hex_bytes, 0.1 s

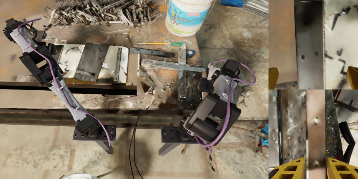R 380 735 417, 8 91 41, 98 -1 -18, 25. L -495 708 625, 3 92 40, 100 -2 -3, 92. Camera 803, 1 88 48, 100 -1 0

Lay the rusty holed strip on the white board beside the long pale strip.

7FB804804800800800FFF800800800800800800011
